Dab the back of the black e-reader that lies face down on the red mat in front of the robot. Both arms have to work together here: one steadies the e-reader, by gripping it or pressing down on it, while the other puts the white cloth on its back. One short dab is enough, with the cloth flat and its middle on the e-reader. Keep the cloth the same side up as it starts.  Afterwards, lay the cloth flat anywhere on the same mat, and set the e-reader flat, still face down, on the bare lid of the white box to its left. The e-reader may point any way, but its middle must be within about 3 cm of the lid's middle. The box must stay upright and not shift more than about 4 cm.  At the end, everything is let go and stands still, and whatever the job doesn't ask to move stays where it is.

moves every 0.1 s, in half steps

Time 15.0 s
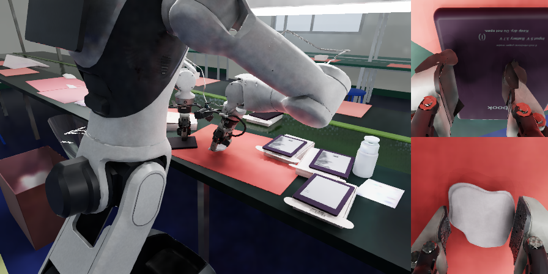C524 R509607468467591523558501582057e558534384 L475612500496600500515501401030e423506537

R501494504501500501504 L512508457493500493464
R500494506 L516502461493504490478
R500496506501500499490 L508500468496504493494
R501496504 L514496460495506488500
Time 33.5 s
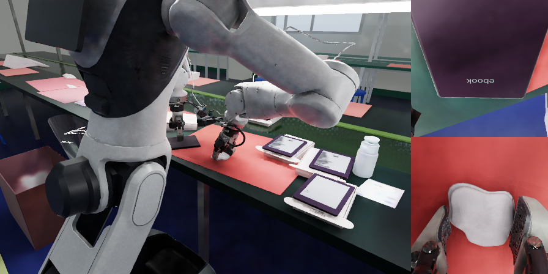C524 R511612462471592526568501573056e559531378 L470608493499600501524501403119e449475526

hold
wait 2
R500500500500500500535 L500512497
R500500500500500500535 L500524497
R503470497500500500525 L500532500
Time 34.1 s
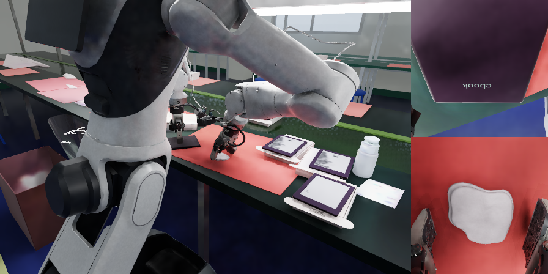C524 R511611462471592526568501573087e559531377 L470610492499600501524501403119e450477526

R506442495500500500507 L499532501
R523432487 L499524501
R532442479 L500516503
R535454476 L500510503
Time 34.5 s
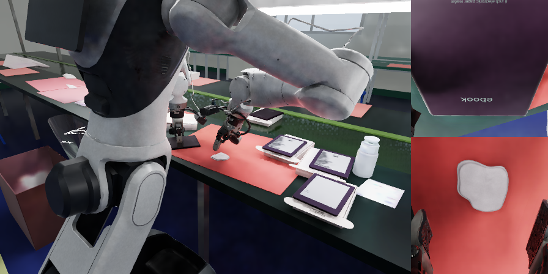C524 R515600458470592526568501573090e561525372 L470614492499600501524501403119e451481526

R525466483 L501508501
R522474485 L501508501
R519478485 L500508503
R518480487 L500506503
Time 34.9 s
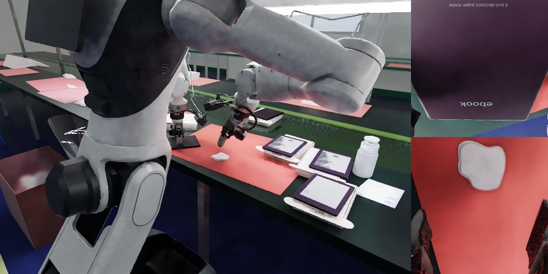C524 R518595455471592526568501573090e562520368 L470616492499600501524501403119e451482526

R513484491 L500506503
R512486492 L503504503
R510488493 L500504503
R510490493 L500504503
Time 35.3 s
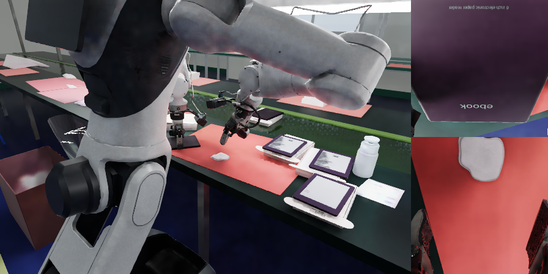C524 R520593454471592526568501573090e562518366 L470616492499600501524501403119e451483526

R509490495 L500504503
R509490495 L501504501
R507492496 L501504501
R506494497
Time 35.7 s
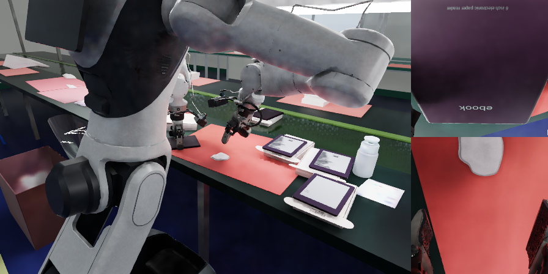C524 R521591453471592526568501573090e562517365 L470617492499600501524501403119e451483526

R503496497
hold
hold
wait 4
L498500504
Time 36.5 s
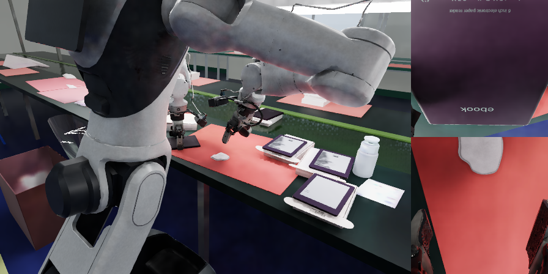C524 R521591453471592526568501573090e562516364 L470617492499600501524501403119e451483526

L498500507499498501500
L500500506
L501498504
hold
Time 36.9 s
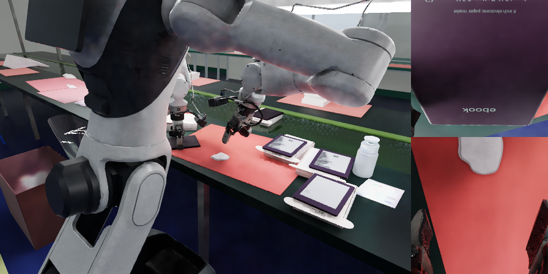C524 R522591453471592526568501573090e562516364 L469617493498600500525500403120e451483526

hold
L500498503500500500460
L500498500500500500460
L498498504503500500460
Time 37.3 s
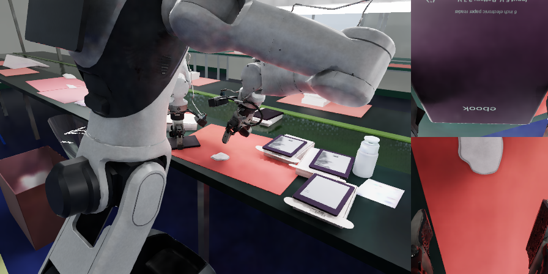C524 R522591453471592526568501573090e562516364 L470617493498600500525500403112e451483526

L500498503501500501460
L499494501500500500460
L500492500
L500480500
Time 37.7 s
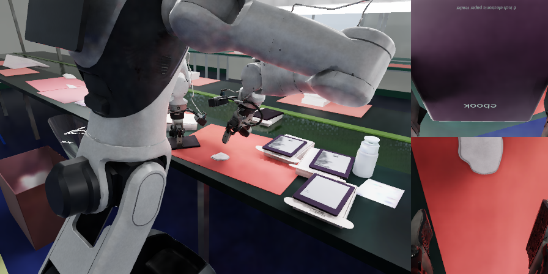C524 R522591453471592526568501573090e562516364 L469615493498600500525501403107e450481526

L500470500500500500460
L501454499500500500460
L503446497500500500460
L502440509500500500460
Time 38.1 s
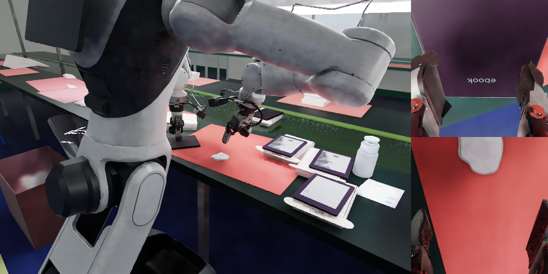C524 R522591453471592526568501573090e562516364 L469607494498600500525501403055e449475526

L500500500500500500460
L500500500500500500460
L493496495500500503468
L501490501500500500483
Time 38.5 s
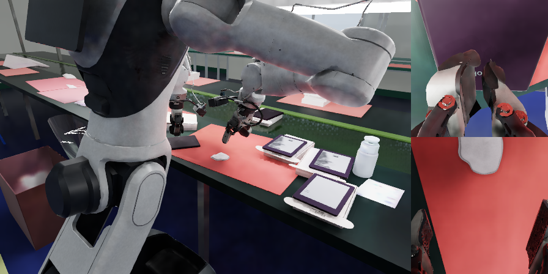C524 R522591453471592526568501573090e562516364 L469606495497600501526502403001e448473526

L500498497
L500498497
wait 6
L504504496499500499540
L505508493497500497540
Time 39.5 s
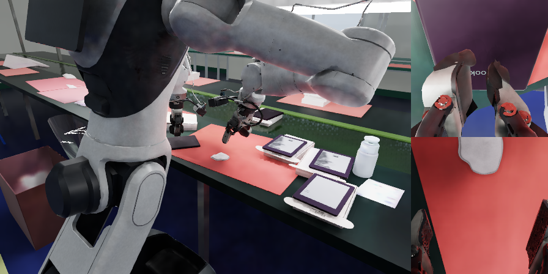C524 R522591453471592526568501573090e562516364 L469606494498600500525500403019e448473526

L505512493497500497540
L505514493497500497540
L503518497499500499540
L500520500500500500540
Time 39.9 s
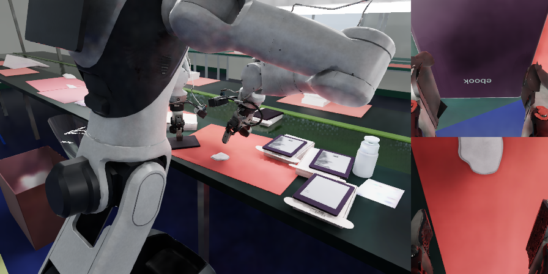C524 R522591453471592526568501573090e562516364 L470608493500600498525498403078e448475527

L499524501500500500540
L497526500500500500536
L497526500500500500521
L497522500500500500508
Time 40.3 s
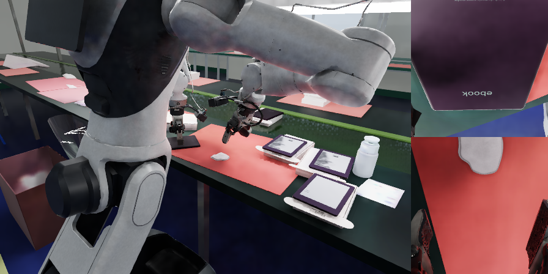C524 R522591453471592526568501573090e562516364 L470612493500600498525498403119e449479527

L497518503
L499516501
L499516501
L499514501
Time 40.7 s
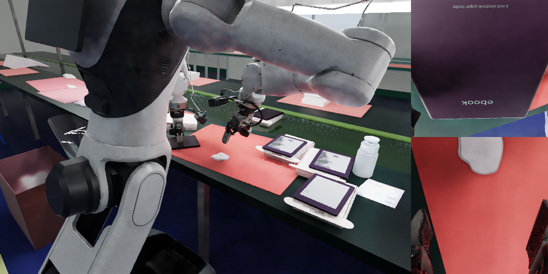C524 R522591453471592526568501573090e562516364 L470615493500600498525498403119e450481527

L499514501
L499514501
L497510500
L497506500
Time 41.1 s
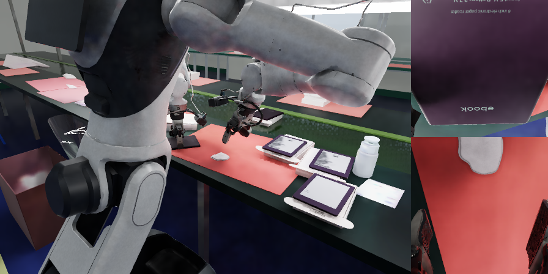C524 R522591453471592526568501573090e562516364 L470616492500600498525498403119e450483527

L499504501
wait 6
L500500503
L498500504500500503500
hold
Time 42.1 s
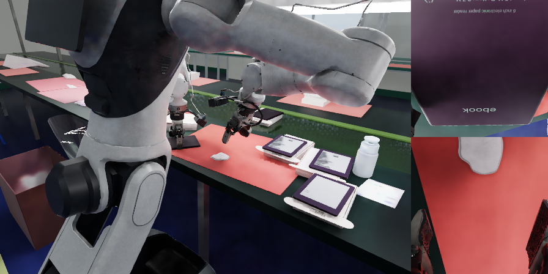C524 R522591453471592526568501573090e562516364 L469617493499600498525498403119e450483526

hold
hold
hold
L501500501500500500477
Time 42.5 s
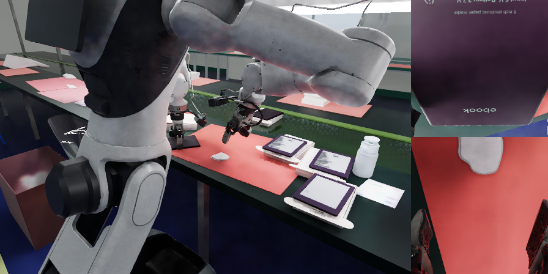C524 R522591453471592526568501573090e562516364 L469617493499600498525499403117e450483526

L501500501500500500477
L501500499499500499483
L500500497499500499487
L500498497500500500487
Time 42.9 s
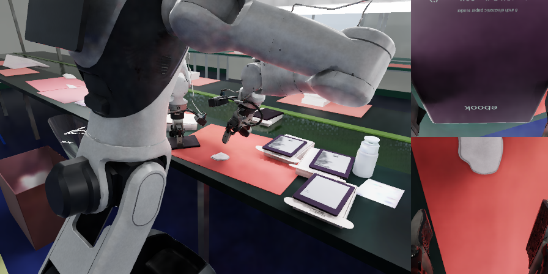C524 R522591453471592526568501573090e562516364 L469616494499600498525499403110e450482526

L500500497500500500487
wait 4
L500498497
L500496497
L500496497
L500494497
L499494499
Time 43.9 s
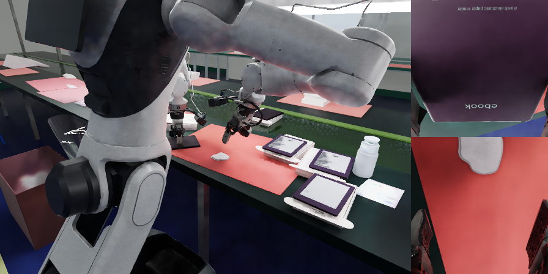C524 R522591453471592526568501573090e562516364 L469616493499600499525499403108e450482526

L500494500
L500496500500498500490
L500496500500498500491
L500498500500500500491
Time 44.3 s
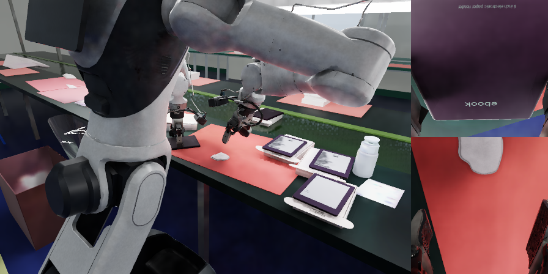C524 R522591453471592526568501573090e562516364 L469615493499600498525499403106e450481526

hold
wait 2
R480506508503490497460 L501498501500500500516
R458512514506480497460 L501496501500500500516
R436516519507470499460 L500488500500500500512
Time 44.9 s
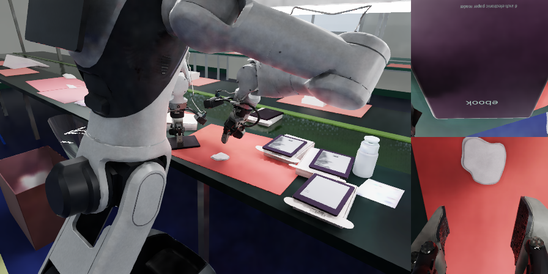C524 R517592455471592526561497579053e562519367 L469614493499600498525499403119e450481527

R428518520509466498480 L500480500
R450512514504478499491 L500484500
R450512514506478500500 L501480507499500499500
R443518520509472498500 L500472511496500498500
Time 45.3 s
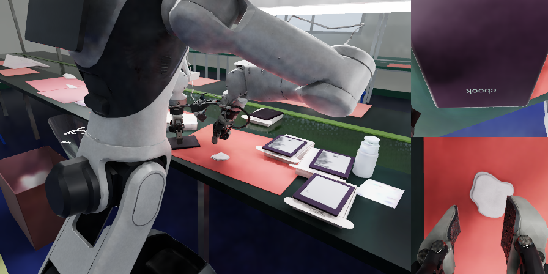C524 R506595458468591525545491589039e562525374 L469610493499600497525497403120e448477527

R450514514506478500500 L501478510
R450514514506478500500 L499484520493498498500
R441518519509472498500 L498484527486500497500
R447512514506478500500e483534529 L500488530492498497500
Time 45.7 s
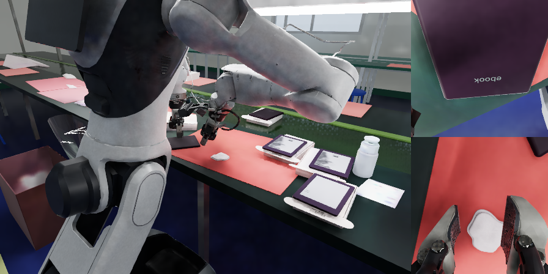C524 R496597461464590524528486595039e560531382 L469607496501600490525490404120e443473529

R456510511504482502500e485528525 L500492527496498498500
R461512514506482500500 L499492520494500497500
R458512514506482500500 L500494524494498497500e473496515
R467510509503486500500 L499496520e478500512
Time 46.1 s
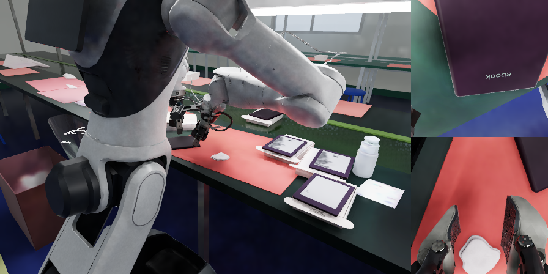C524 R489599464461589523517483597039e557535387 L469605500502599486525486404120e439471531

R471508507501488501500 L502496514496498498500
R477508508503490500500 L501496507
R481506506503492500500 L500498511
R484504504501492501500e506490521 L498498510497500500500
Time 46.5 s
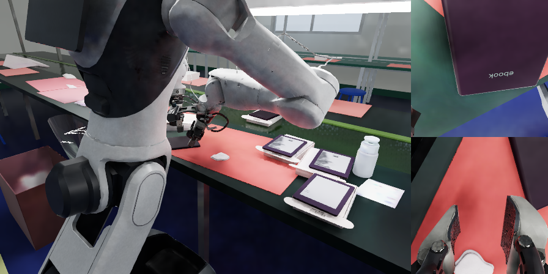C524 R485600465460589522511481598039e556537390 L469605501503599484525484405120e437471532

R487506504501492501500e509488522 L500498508
R493504507503494497500 L501498513
R490504507501494499500 L501498510
R488504505 L500498508499498499500
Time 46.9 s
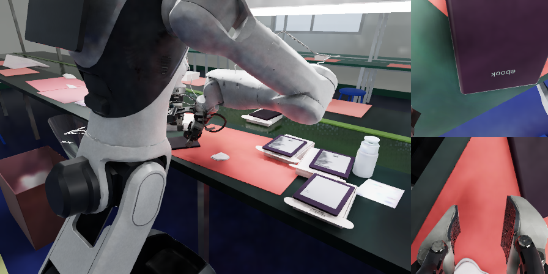C524 R482601466458589520506481598039e557535393 L469604502503598482525482405120e436471532

R493504504 L500500506
Re505492509 L498502507
Re505490506 L501502504
L501502504
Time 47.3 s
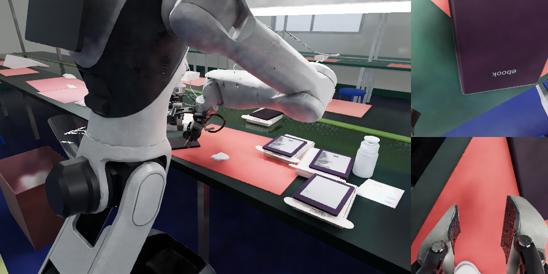C524 R482601466458589520505480598039e557535395 L469604502504598482525481405120e436471533

hold
hold
hold
hold
R495502510506494500500 L499502501494500500460
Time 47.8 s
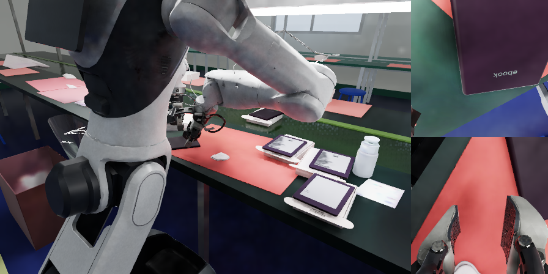C524 R481601467458588521505480598039e557535395 L470604503504598481525481405114e435471533

R489506518508490500500 L499504501490500498460
R485510525510488499500 L497506506487500498460
R479510530513486499500 L496506504483500497460
R476512533514484501500e497494538 L497506508482500495461
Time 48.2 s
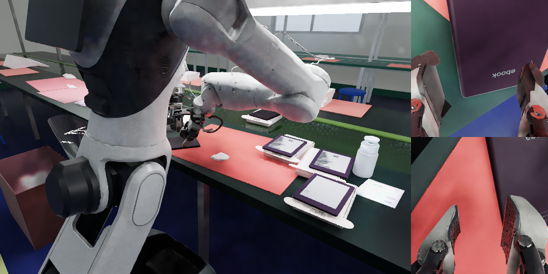C524 R478603472455586524496471596039e556536399 L469605503506596471524471407055e433473534

R478512532511484500500e500488541 L497506508482500495476
R492508521507490499500 L498506504490500498491
R492506518507492499500 L498508504494500500500
R489508518508490500500 L500506500493500498500
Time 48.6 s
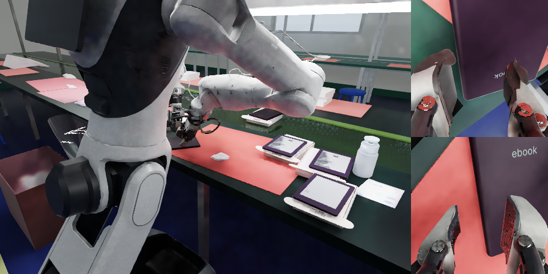C524 R475605477453584526489465593039e555535404 L469606504508593465524464410039e430475536

R489508518507490499500e500488527 L499506501494500497500
R494510514504494499500e502486526 L497508500
R497510514504496499500 L499510499
R498510510 L500508500
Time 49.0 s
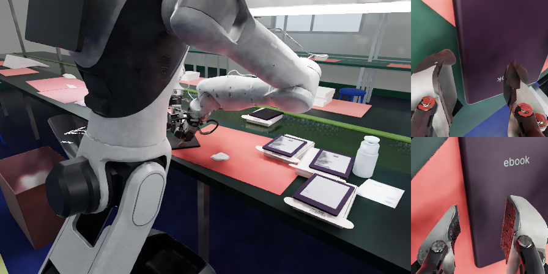C524 R473607480452584527485462591039e555534408 L469608504509593463524462410039e430477536

R498508507503496500500 L500506500
R498508504 L501508499
R501512504e501492513 L500510497
R500512503e501492513 L500510497
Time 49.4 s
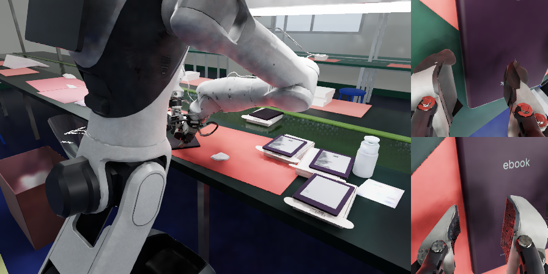C524 R472608481451583527484461591039e555533410 L469610504509593463524462410039e430479536

R501506501 L500504497
Le493508504
Le493506504
hold
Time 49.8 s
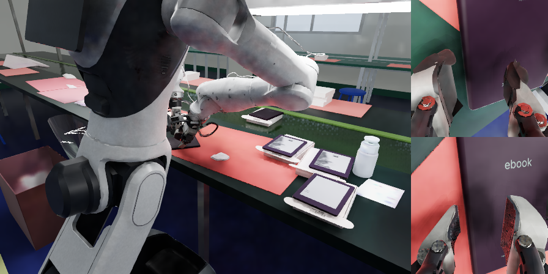C524 R472609481451583527484461591039e555533411 L469610504509593463524462410039e430480537

hold
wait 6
R500504500 L496504498
R499506501 L490508498
R499506501 L490506498
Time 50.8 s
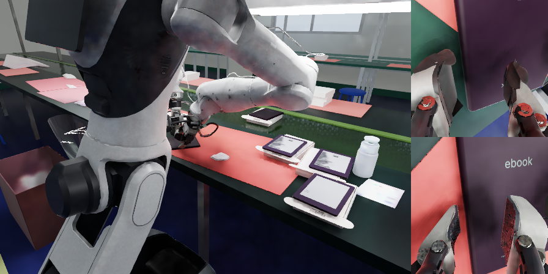C524 R473609481452583527484461591039e555533411 L468611504509592463523462410039e430480537

R496504501 L490506495
R494506503 L492506491
R496504504 L492506491
R497502506 L495504491
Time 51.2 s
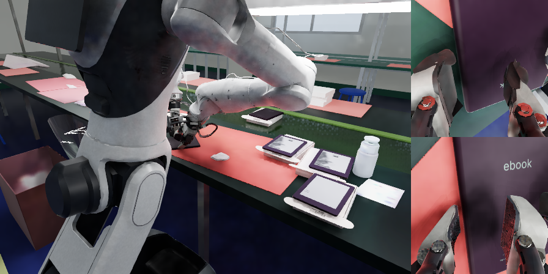C524 R472610482452583527484461591039e554533412 L468611502509592463523462411039e429481537

R497502506 L497502494
R497500506 L499500493
R498500504e501494510 L500500494
Re501494507
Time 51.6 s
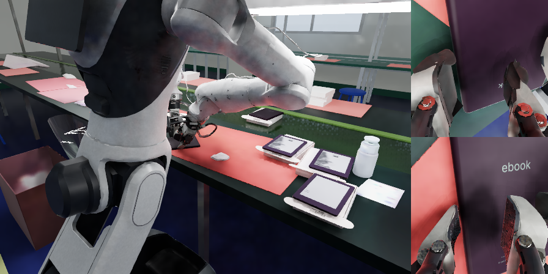C524 R472610482451583527484461591039e554533413 L467612502509593463523462410039e430481537

hold
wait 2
R500498503 L502500496
R500498506 L500500494
R500500506 L500500494
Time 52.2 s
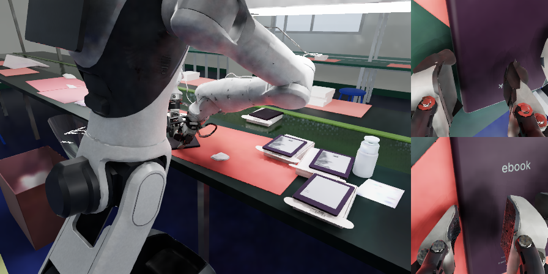C524 R472611482451583526484462591039e554533413 L467612502509593464524463410039e430481537

R498500504 L500500494
R500498503 L500498494
R501498504 L500498494
R501498504 L500500494
R500498503 L502500496
R500498503 L500498494
R500498503 L500498494
R500498503 L502500496
R500498503 L500500494
R500498503 L500498494
R500498503 L500498494
R500498503 L500500494
R500498506 L500498494
R498498507 L502498493
R500496508 L502498490
R498496510 L502496490
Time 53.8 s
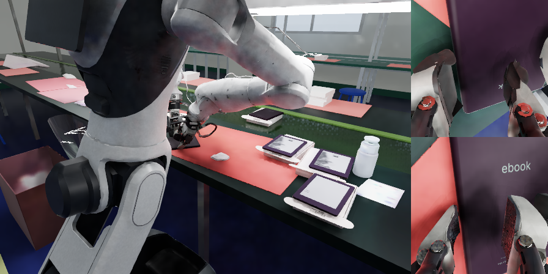C524 R471611483451583526483462591040e554533414 L467612502509593464524463410039e430481537

R500492508 L502492490
R500490508 L502490490
R500486508 L502488490
R500484508 L502488490
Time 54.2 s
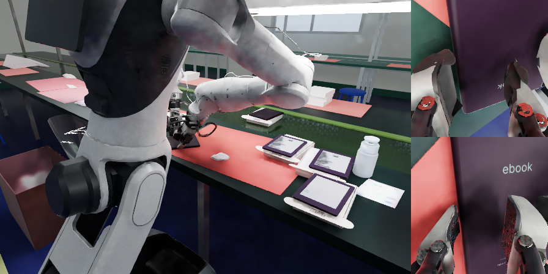C524 R471610483452584525483463591040e554533414 L468611502509593464524463410040e430480537

R500486508 L502492490
R501490510 L500494492
R501490510 L500496492
R502490509 L500496489
R502492509 L500496489
R502492509 L500496492
R502492509 L500496492
R502492509 L500496492
R502492509 L500496492
R501492510 L500496492
R501492510 L500496492
R502492509 L502498490
R502492509 L500498489
R501482510 L500488489
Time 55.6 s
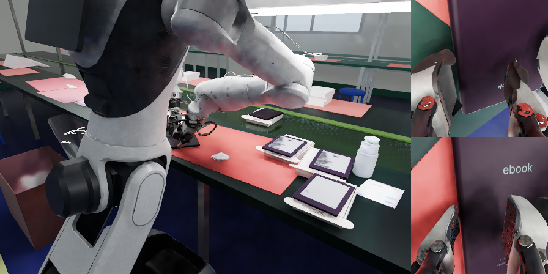C524 R471609482451584525483463591040e554532414 L468610502509593464524463410040e429479537

R501472510 L500480489
R502462514 L500472492
R502458517 L500468492
R502452520 L500464494
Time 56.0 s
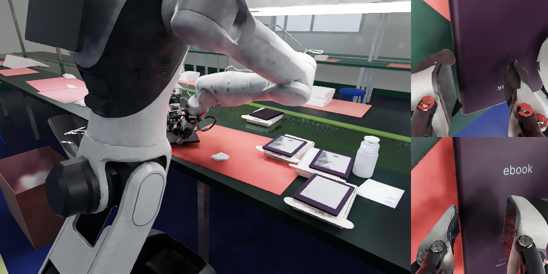C524 R471604483451584525483463591040e555531414 L468605502509593465524464410040e428475537

R502450523 L499462496
R502452526 L499462499
R502454526e508472520 L499464501e472480502
R500460530e506470527 L497468506e470486503
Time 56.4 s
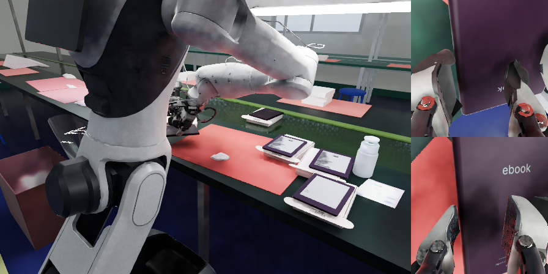C524 R470596485451584525483463591040e556527417 L467598504509593465524464410040e424470537

R501466537 L500470511
R501476540 L499476514
R501480543 L499482517
R501484545 L498490521
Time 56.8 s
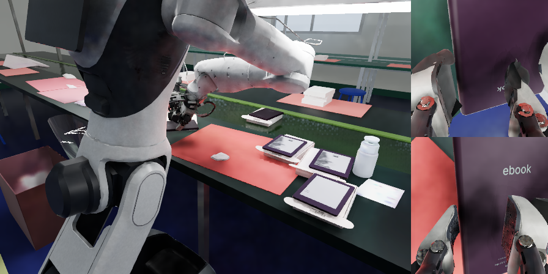C524 R470593490451584525483463591041e555525421 L467595509509593465524464410041e420468537

R502486547e492478532 L499492523
R501488545e492476532 L498494521
R502490547 L499496523
R501492545 L498498521
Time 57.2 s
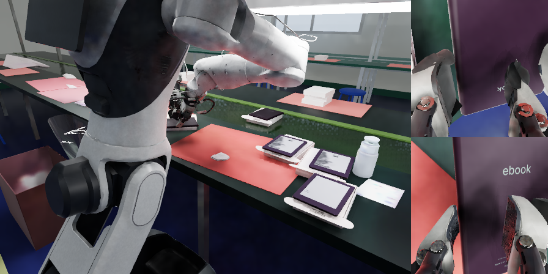C524 R469593497451584525483463591041e553522427 L466594516509593465524464410041e419468537

R501492545 L498498521
R501492543 L497498517
R500490538e491480525 L495498513e487510504
R500490533e495476524 L497500508e488510505
